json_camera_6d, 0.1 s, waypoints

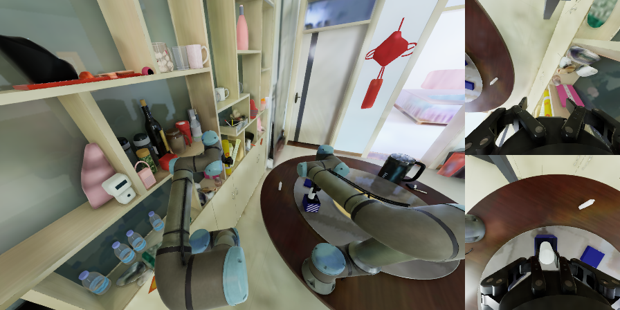R 540 230 957, 8 84 54, 15 -55 82, 35. L -65 66 919, 12 46 88, -99 -3 15, 88. Camera 974, -8 -83 -55
{"right": {"position": [0.540, 0.230, 0.957], "rotation": [-0.986, -0.016, 0.168, 0.149, -0.550, 0.822], "gripper": 0.035}, "left": {"position": [-0.065, 0.066, 0.919], "rotation": [-0.096, 0.887, -0.452, -0.989, -0.032, 0.147], "gripper": 0.088}}

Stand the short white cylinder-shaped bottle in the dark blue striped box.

{"right": {"position": [0.542, 0.237, 0.963], "rotation": [-0.985, -0.022, 0.171, 0.155, -0.549, 0.821], "gripper": 0.021}, "left": {"position": [-0.065, 0.066, 0.919], "rotation": [-0.096, 0.887, -0.452, -0.989, -0.032, 0.147], "gripper": 0.088}}
